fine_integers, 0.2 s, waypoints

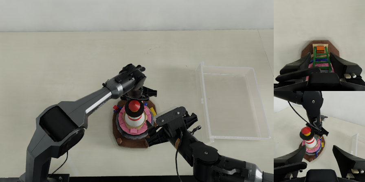R 202 -88 209, 69 34 -64, 45 -89 0, 83. L 331 -8 69, 9 -3 -100, -8 -100 2, 57. Camera 9 -10 834, 42 -1 -91, -1 -100 0
20169,-8815,20892,-26092,-6236,-12248,8311,33057,-835,6857,31105,-1195,1444,5666

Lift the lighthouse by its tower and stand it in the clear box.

20192,-8928,20803,-26192,-6289,-12056,8354,33312,-602,10428,30972,-1192,1656,5728
